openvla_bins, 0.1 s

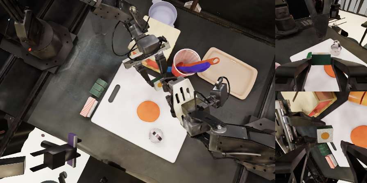R 85 -6 526, -31 -44 84, 33 78 53, 57. L 64 -34 570, 42 88 23, -89 45 -10, 35. Camera 707, 0 -19 -98

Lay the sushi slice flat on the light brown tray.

128 128 128 128 128 128 254 128 128 128 128 128 128 0
